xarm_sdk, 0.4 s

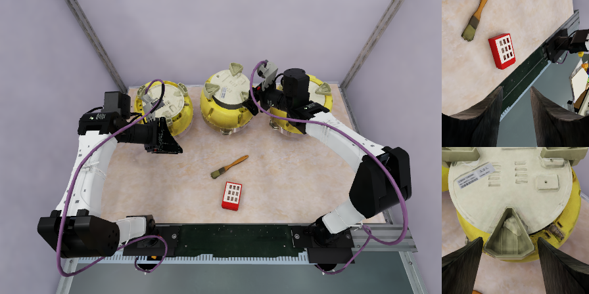R 433 -61 258, 65 70 -29, 73 -68 -1, 60. L 224 180 266, 24 -78 -58, -32 -63 71, 30. Camera -109 19 852, 50 3 -87, 1 -100 -4
right.set_servo_cartesian([433.1, -60.8, 258.3, -178.2, -73.0, 45.2])
right.set_gripper_position(564)
left.set_servo_cartesian([223.6, 180.0, 265.5, 129.1, -23.8, -0.9])
left.set_gripper_position(284)

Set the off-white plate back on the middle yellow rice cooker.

right.set_servo_cartesian([446.1, -60.9, 238.5, -176.6, -73.8, 39.7])
right.set_gripper_position(182)
left.set_servo_cartesian([213.2, 183.7, 255.8, 132.5, -22.5, -6.7])
left.set_gripper_position(288)
